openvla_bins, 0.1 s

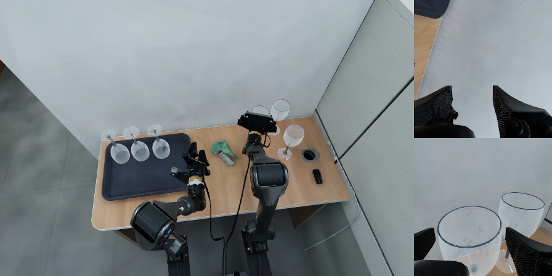R 230 -98 1097, 27 -65 71, 96 21 -17, 99. L -37 44 984, 1 -81 59, -52 -51 -69, 55. Camera 1047, -3 -54 -84

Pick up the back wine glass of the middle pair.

128 128 128 128 128 128 254 128 128 128 128 128 128 143
